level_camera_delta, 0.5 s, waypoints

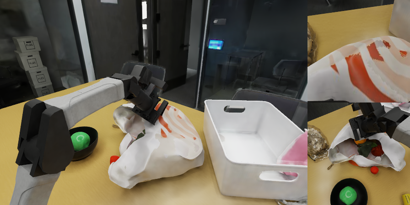R -20 384 580, 43 73 54, 72 9 -69, 74. Camera 510, -1 46 89, 100 2 0

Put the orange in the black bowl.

R506521506498499502500
